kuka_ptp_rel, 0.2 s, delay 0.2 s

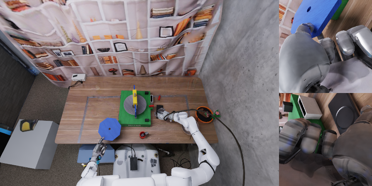R joints -37 -61 -30 -97 -119 38 -32, 562 -241 48, 76 -9 -65, -13 -99 -1, 86, tips -63 -115 232, -59 -216 232, -19 -137 132, 1 -142 128, 18 -151 119. L joints 124 27 -16 -142 -84 10 23, 314 261 128, 79 -59 17, 18 -4 -98, 9, tips -74 155 218, -75 173 219, -42 139 132, -21 145 131, -2 149 119. Camera 58 -13 1304, 49 -2 -87, -1 -100 1

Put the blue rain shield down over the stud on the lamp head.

R: GRIP(88.4)
L: PTP_REL {A1 -3.98, A2 4.06, A3 -2.66, A4 -1.61, A5 -4.87, A6 3.42, A7 1.39}
L: GRIP(0.0)
